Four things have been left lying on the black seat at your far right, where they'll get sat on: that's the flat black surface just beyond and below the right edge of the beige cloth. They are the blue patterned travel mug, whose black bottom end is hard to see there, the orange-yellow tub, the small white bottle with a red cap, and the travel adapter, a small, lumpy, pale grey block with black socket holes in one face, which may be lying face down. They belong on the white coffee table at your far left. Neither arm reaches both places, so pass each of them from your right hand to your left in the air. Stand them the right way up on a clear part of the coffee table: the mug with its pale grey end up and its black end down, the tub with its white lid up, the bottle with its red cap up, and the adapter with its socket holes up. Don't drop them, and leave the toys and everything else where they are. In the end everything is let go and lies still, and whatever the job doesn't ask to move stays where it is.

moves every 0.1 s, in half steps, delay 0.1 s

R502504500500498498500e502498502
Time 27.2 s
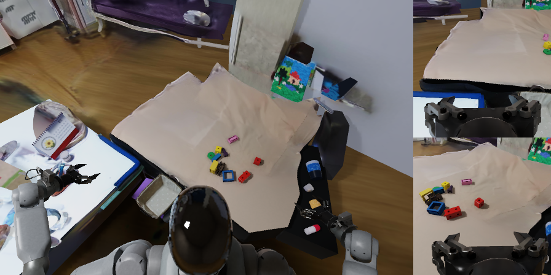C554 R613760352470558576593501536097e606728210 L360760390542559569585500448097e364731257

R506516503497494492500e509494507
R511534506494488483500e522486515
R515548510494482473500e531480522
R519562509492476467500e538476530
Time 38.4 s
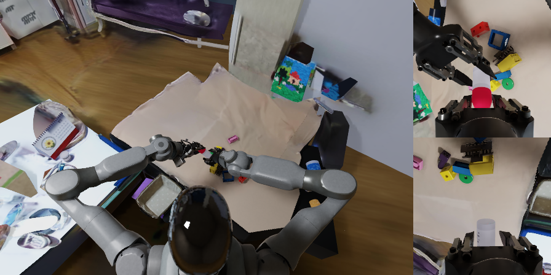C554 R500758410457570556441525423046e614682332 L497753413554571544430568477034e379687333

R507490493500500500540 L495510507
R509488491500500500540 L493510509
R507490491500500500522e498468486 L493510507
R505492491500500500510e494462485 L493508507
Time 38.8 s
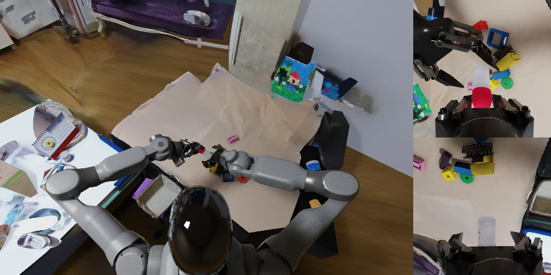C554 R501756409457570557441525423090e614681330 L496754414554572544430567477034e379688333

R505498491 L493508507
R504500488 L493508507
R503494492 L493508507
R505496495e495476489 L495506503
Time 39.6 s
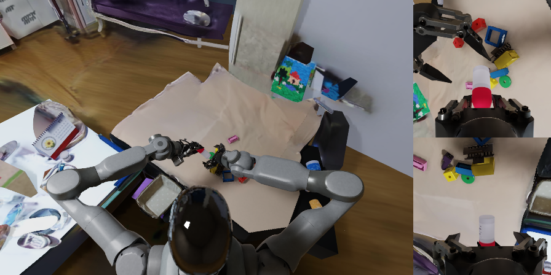C554 R503754408457570557441526423096e613673327 L495756415554572544430567477034e379688333

hold
hold
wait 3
L488506514502496500490e500502500
L455522550505490505490e498510500
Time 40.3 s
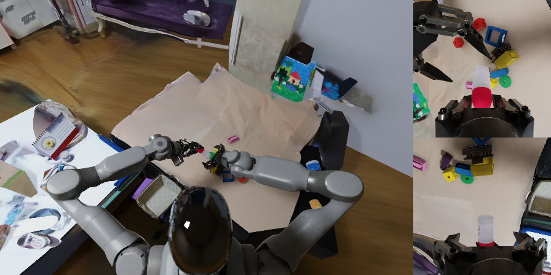C554 R502754407457570556441526423096e613673327 L494756416554571544430568477034e378689333

L404548596509482509490e494518499
L351574631510474516490e492526499
L294598647513468524490e490532497
L244616644514464532490e489538494
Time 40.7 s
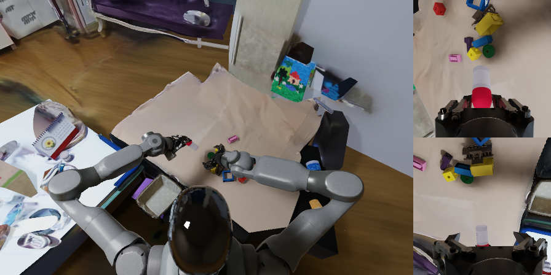C554 R502754407457570556441526423096e613673327 L472767436541572556428563473034e377692333

L329578581507478521490e492524497
L308584562504480527490e493524495
L236600567508478544490e493532495
L285588539502478531490e491526493
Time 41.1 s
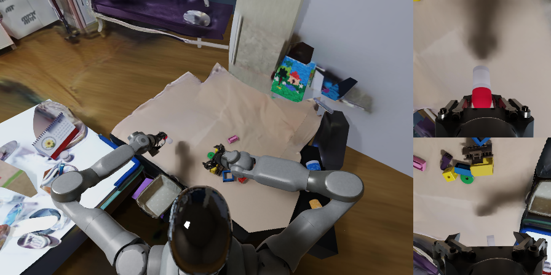C554 R502754407457570556441526423096e613673327 L430785456516573567421549465034e376698332

L284578513500482532490e491524491
L239576504501488549490e493528493
L288568487497486536490e491522491
L302552473495490534490e493520491
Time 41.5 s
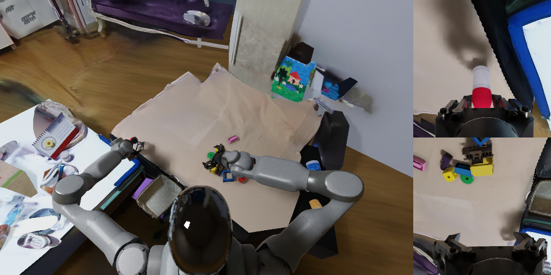C554 R502754407457570556441526423096e613673327 L381802458487572568415526455034e374704330

L293544467492496541490e495522493
L250552437488490545490e492524487
L312528446491494535490e493518489
L397510470495498522490e499510496
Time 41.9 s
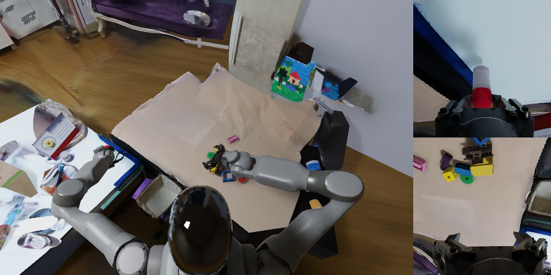C554 R502754407457570556441526423096e613673327 L340811450465569563413500451035e372708328

L461504489497498508490e500504500
L494500501
L503498505
L504498503
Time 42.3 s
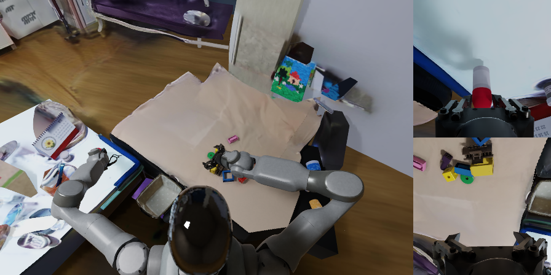C554 R502754407457570556441526423096e613673327 L331812447460568562413494450035e372709328

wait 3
L502514500
L502528500
L500530498
L496520499
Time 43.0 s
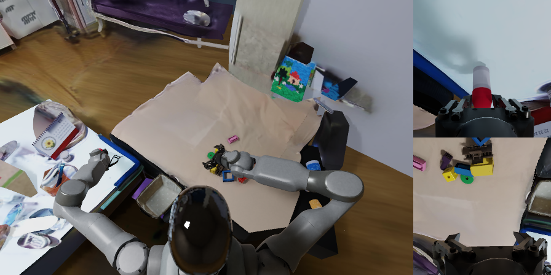C554 R502754407457570556441526423096e613673327 L332815448460568562413494451035e373710329

L496510501
L498506502
L498504500502500500515
L498504500502500500515
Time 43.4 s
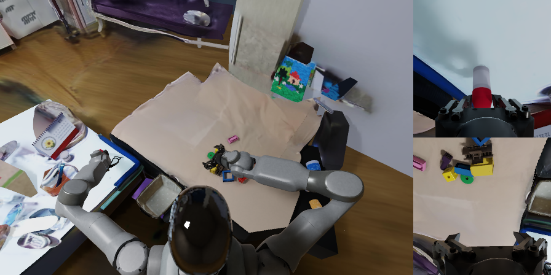C554 R502754407457570556441526423096e613673327 L331817448460568562413494451035e373712330

L498502498500500500513
hold
hold
hold
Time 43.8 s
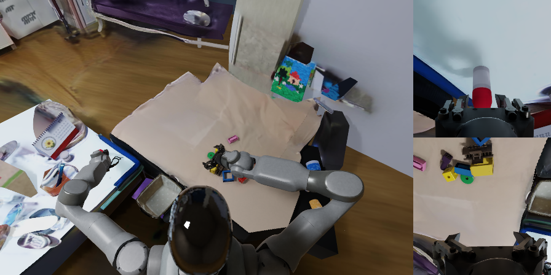C554 R502754407457570556441526423096e613673327 L331817448460567562413494451048e373711329

hold
L503474490500500500540
L508448485500500500540
L514434486500500500537
L520438485500500498518
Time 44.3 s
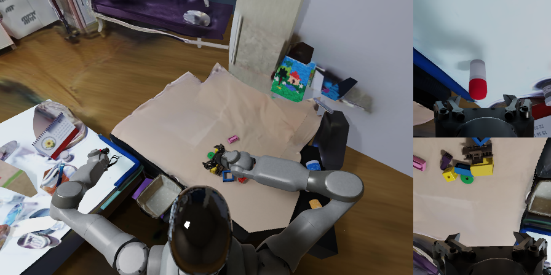C554 R502754407457570556441526423096e613673327 L331810446459567562414493450083e371708326

L515464492500502498508
L508492497e498488498
L506504499
hold
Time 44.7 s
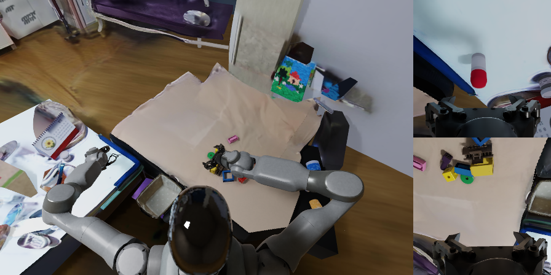C554 R502754407457570556441526423096e613673327 L333804444460567562413494451095e368704321

hold
hold
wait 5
R509502511498502502500e502504498
R533510539495510505500e510514497
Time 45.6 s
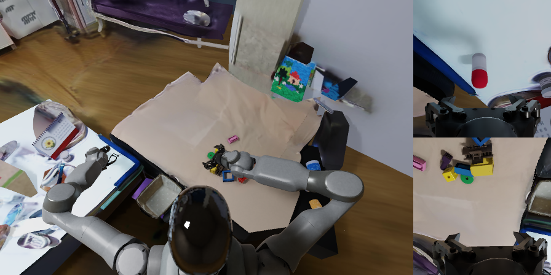C554 R503754407457570556441525423096e614674327 L333804444460567562413494451095e368704322

R576524579495520507500e519526495
R624540612493530509500e528538490
R674562631488540511500e534548485
R724584634486546510500e537556479
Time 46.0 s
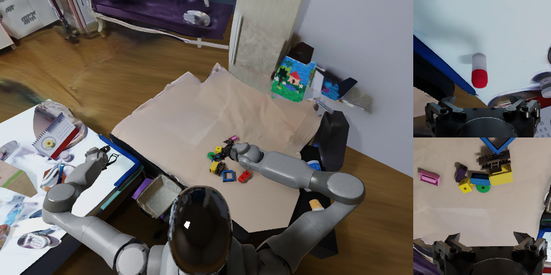C554 R519760423461571559430518431096e617679326 L333804445460567562413494451095e368704322

R772606618487550506500e540558473
R684570568492534501500e525536481
R706580545490534501500e525536477
R769608527488540500500e530546470
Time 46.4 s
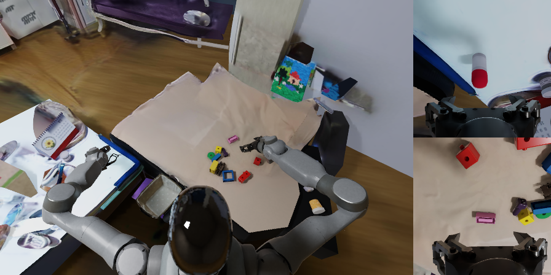C554 R560777441474575561413510451096e624689321 L333804445460567562413494451095e368704322

R730590516490534497500e526536471
R728588483491532495500e522534471
R766598458489534492500e523538467
R722584456489530492500e520530470
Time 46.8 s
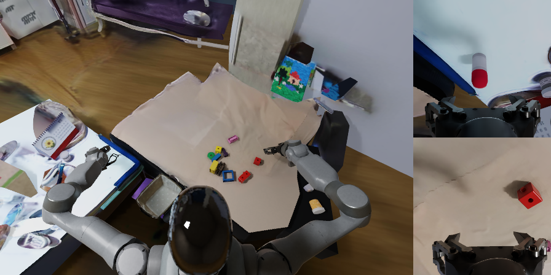C554 R606796442489579560405509471096e628695316 L333804445460567562413494451095e368704322

R705570435489528492500e516526470
R713566418489526490500e516526470
R752576385486532486500e519528462
R692552399489524490500e514520470
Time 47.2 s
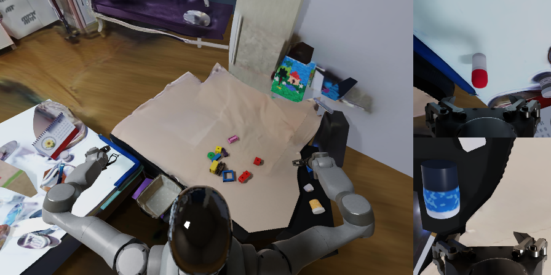C554 R651812427505584553401513489096e632701310 L333804445460567562413494451095e368704322

R609524442495514493500e506512483
R548508476497506495500e503504494
R510500497
hold
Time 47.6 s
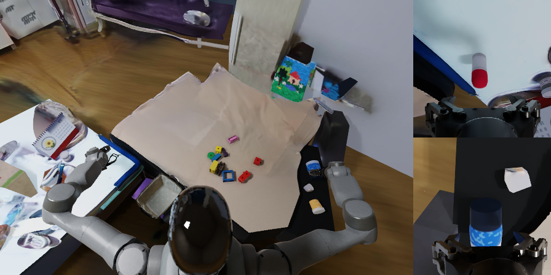C554 R671817416513586549401517498096e634704307 L333804445460567562413494451095e368704322

hold
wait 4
R502522512
R503544525500498502500
R504552531
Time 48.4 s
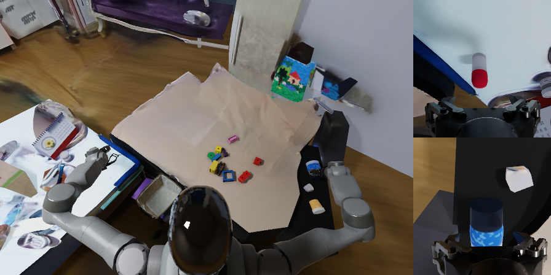C554 R671820417513586549401516497096e632705310 L333804445460567562413494451095e368704322

R511548536
R510542532
R506534527
R505522521
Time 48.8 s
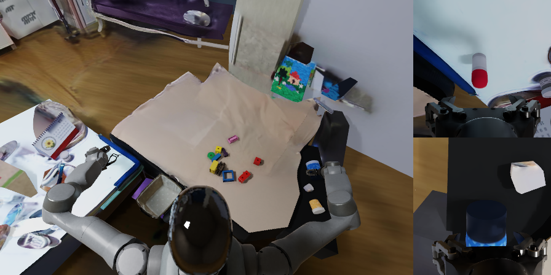C554 R672830423512587549401516497096e627713320 L333804445460567562413494451095e368704322

R504516517
R505506511502500500460
R501500506502500500460
R502498502502500500460
